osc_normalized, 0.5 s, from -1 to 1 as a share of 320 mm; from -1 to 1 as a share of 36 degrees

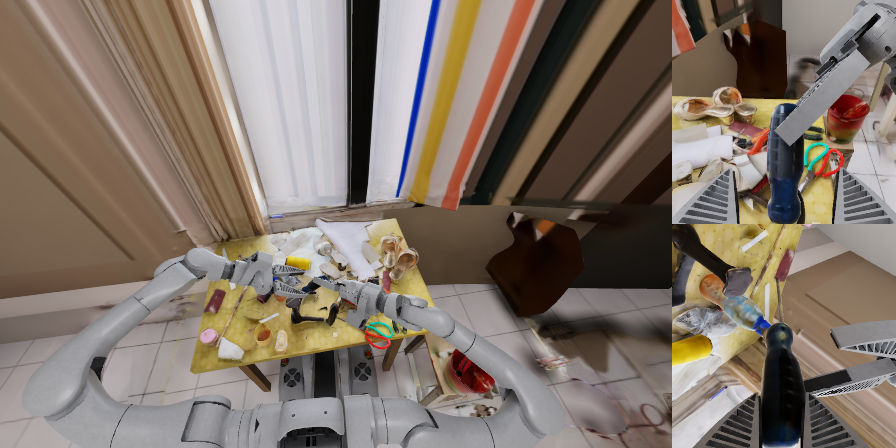R 410 -18 335, 57 76 -32, -33 57 75, 34. L 403 48 340, 10 -81 -58, -99 -13 1, 80. Camera -77 -61 1121, 69 -3 -72, -6 -100 -3

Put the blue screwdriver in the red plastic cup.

[-0.001, 0.000, -0.013, 0.000, 0.014, -0.001, 0.71, -0.001, 0.012, 0.010, 0.000, 0.000, 0.000, -0.37]
